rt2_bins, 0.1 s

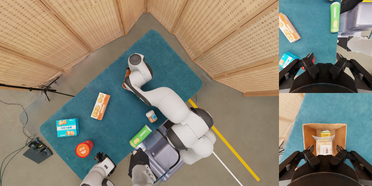R 646 -318 140, 1 0 -100, -87 -50 -1, 85. L 324 240 297, -3 -1 -100, -100 1 3, 85. Camera 468 -185 1191, 3 -3 -100, -68 -73 0

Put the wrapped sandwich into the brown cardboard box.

0 128 128 142 128 128 128 1 128 128 128 128 128 128 0
